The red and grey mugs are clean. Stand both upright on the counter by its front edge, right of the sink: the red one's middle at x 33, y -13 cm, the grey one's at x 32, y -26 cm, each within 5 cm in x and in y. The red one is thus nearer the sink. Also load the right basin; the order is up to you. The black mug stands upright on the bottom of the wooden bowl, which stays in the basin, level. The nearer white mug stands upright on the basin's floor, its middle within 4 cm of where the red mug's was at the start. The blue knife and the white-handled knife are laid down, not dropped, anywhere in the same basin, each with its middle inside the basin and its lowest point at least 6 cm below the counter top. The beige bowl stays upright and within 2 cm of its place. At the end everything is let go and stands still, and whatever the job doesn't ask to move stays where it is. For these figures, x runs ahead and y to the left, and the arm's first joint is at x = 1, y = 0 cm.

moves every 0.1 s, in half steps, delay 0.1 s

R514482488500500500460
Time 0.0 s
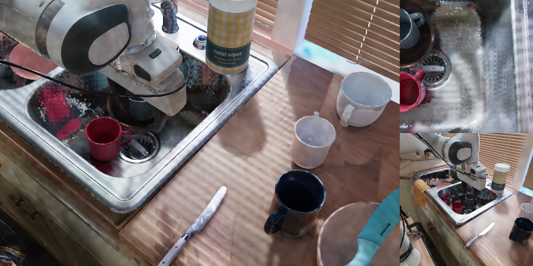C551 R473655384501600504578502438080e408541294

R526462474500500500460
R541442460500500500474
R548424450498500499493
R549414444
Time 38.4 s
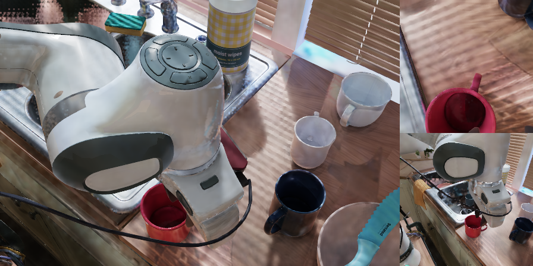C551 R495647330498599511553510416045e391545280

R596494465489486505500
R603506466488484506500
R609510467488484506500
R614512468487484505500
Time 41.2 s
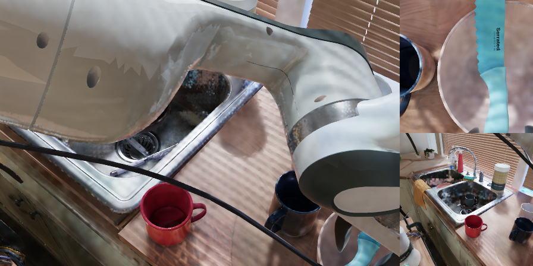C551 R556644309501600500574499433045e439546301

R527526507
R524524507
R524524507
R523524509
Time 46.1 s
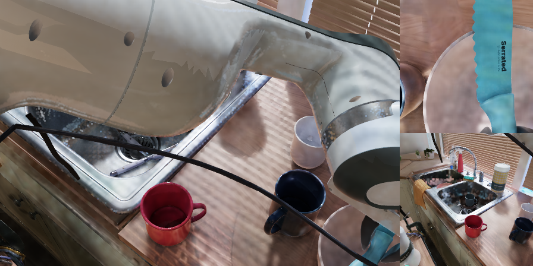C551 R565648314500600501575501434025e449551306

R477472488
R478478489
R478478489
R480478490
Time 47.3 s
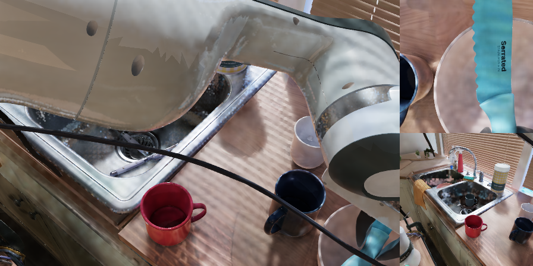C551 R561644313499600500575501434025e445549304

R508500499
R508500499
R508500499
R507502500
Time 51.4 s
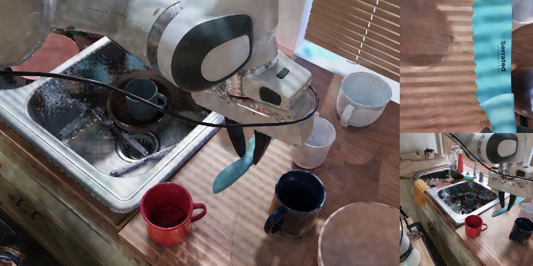C551 R520647356512599489578484439025e420541300

R412514551497498490490
R415514550497496490490
R415514550497496490490
R418512550497496490490
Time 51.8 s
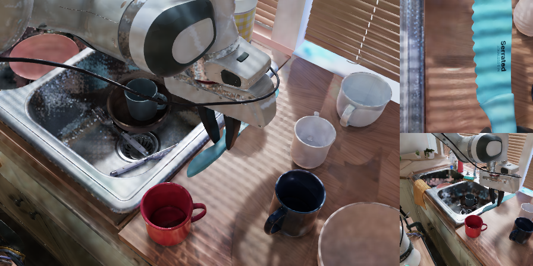C551 R510650366514598487578480440025e418541300

R419514548497496490490
R419516548497496490490
R422522547497496490490
R425528547497498490490
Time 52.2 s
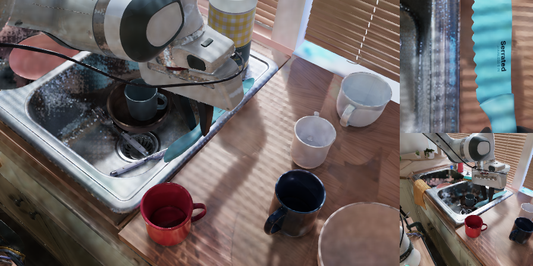C551 R499653376518597485578477442025e416541302

R427538547497498490490
R432546547496498492490
R435556547496496492490
R439562547495496494490
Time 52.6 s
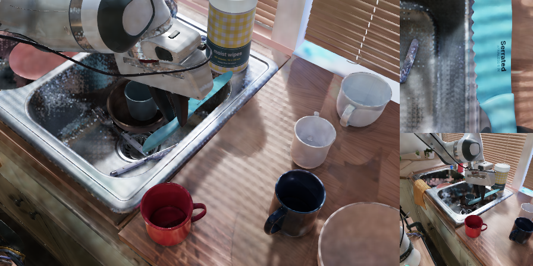C551 R489657384522596484578473443025e416541305

R443570545496496495490
R445574542496498495490
R452578540496498495490
R456580537496498495490
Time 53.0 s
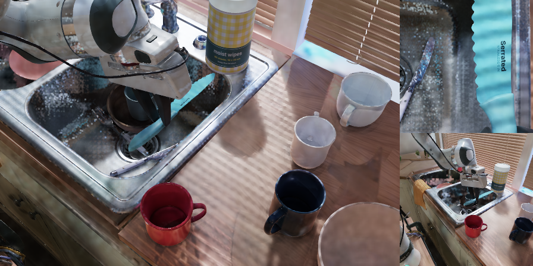C551 R481666391524595482578470445025e419542311

R460584535
R464586533498498496490
R469590530
R471592526
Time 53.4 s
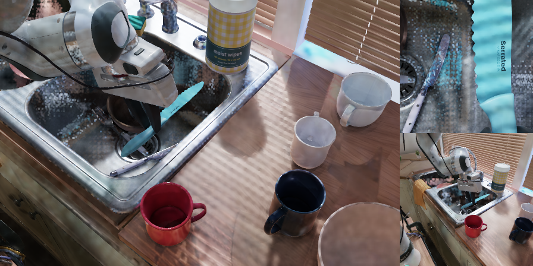C551 R475678396526595481577467446025e425545319

R477594523
R480596518500498497490
R485598514
R487598511
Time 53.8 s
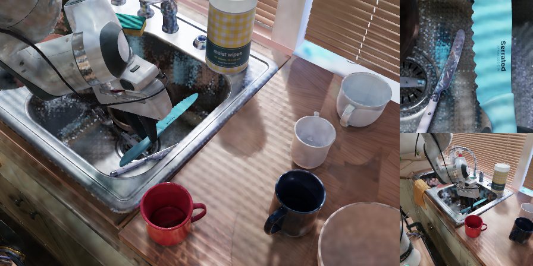C551 R472691399527594481577466446025e431550328

R491600506
R494594505
R495570504
R496558502
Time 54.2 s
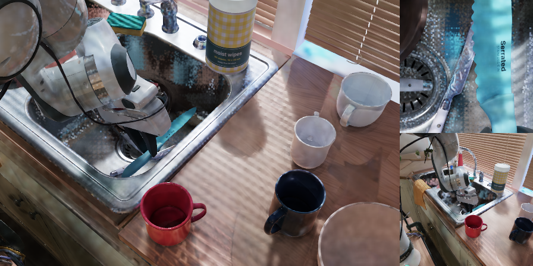C551 R471706399528594480577466447025e437556336

R496548502
R496540502
R494534501
R493530500
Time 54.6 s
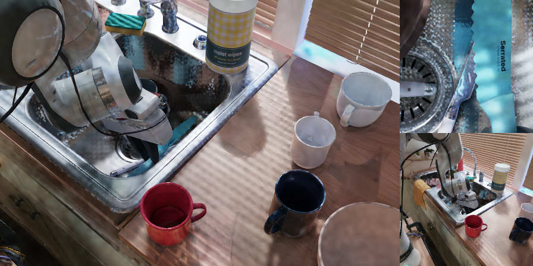C551 R471713400528594480577466447025e440561341

R493524500
R493522500
R493520500
R494520498
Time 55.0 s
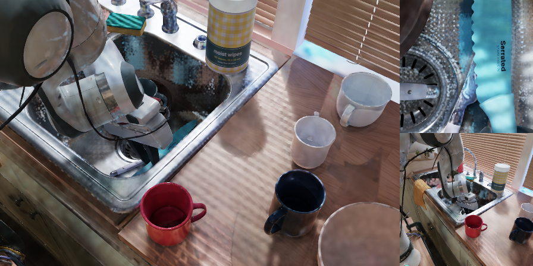C551 R471717400528594480577466447025e441563344

R492522497
R492516497
R492512497
R491506499
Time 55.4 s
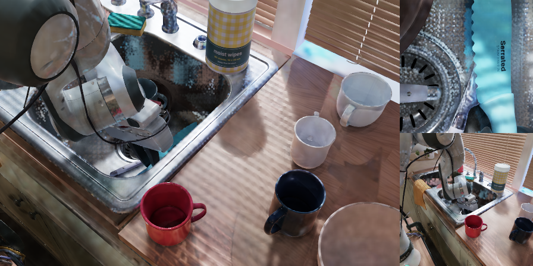C551 R471720400528594480577466447025e442565345

R493502500
R491500499
R492500497501498498514
R493500495500498500509
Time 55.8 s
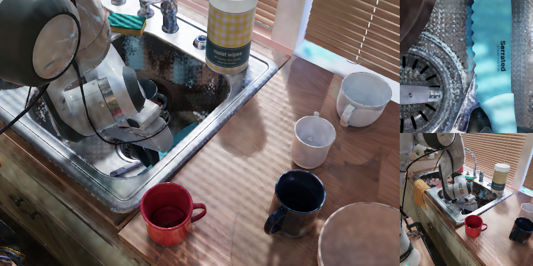C551 R471720400528594480577466447025e442565346

R493500495500500500507
R495500494
R496500492
R496500492
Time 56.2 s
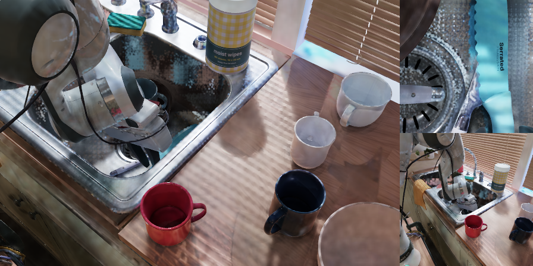C551 R471720400528594480577465447034e441565346

R498498496
R500496497
R500496500
R500496500
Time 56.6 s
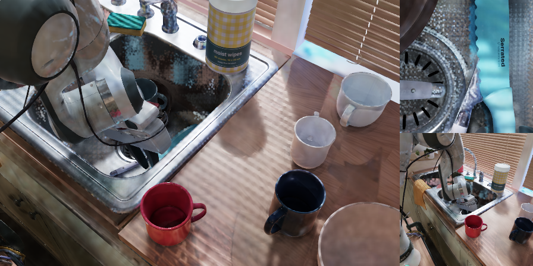C551 R470721400528594480577466447034e441565346

R500496500
R500496500
R500496500
R500496500
R500496500
R500496500
R500496500
R500496500
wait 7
R500466500
R500430500
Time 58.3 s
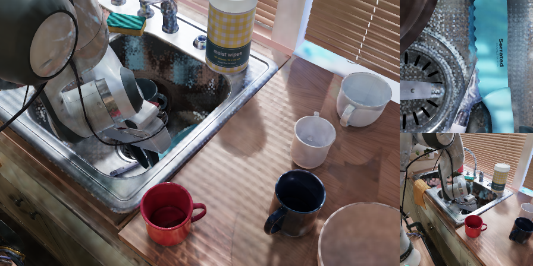C551 R471720400528594480577466447034e441564345

R500388500
R499354494
R502336487
R508332481498498503500
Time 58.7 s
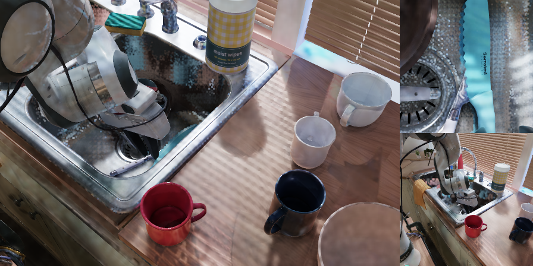C551 R471707402529594482577465446034e436558338

R519338474498498506500
R528346471499498509500
R543358467500500510500
R553368467502500511500
